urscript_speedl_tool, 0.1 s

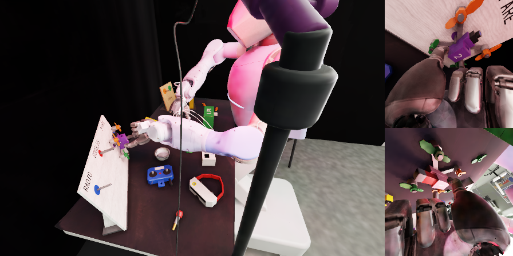R -53 538 835, 18 94 -28, 84 0 54, 44, tips -55 -62 201, -51 -115 201, -28 -74 101, -8 -76 93, 11 -84 84. L -299 468 598, -93 25 -28, -29 0 96, 42, tips -51 70 197, -49 121 196, -28 79 96, -7 80 91, 13 87 82. Camera 597, 0 55 83, 100 0 0

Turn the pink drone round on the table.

speedl(in_tool([0.003, -0.001, 0.048, 0.00, 0.00, 0.00]), a=5) # right
rq_move(129) # right
set_thumb([0.000, 0.000, 0.000]) # right
set_index([0.000, 0.000, 0.000]) # right
set_middle([0.000, 0.000, 0.000]) # right
set_ring([0.000, 0.000, 0.000]) # right
set_little([0.000, 0.000, 0.000]) # right
speedl(in_tool([0.000, 0.000, 0.000, 0.00, 0.00, 0.00]), a=5) # left
rq_move(138) # left
set_thumb([0.000, 0.000, 0.000]) # left
set_index([0.000, 0.000, 0.000]) # left
set_middle([0.000, 0.000, 0.000]) # left
set_ring([0.000, 0.000, 0.000]) # left
set_little([0.000, 0.000, 0.000]) # left
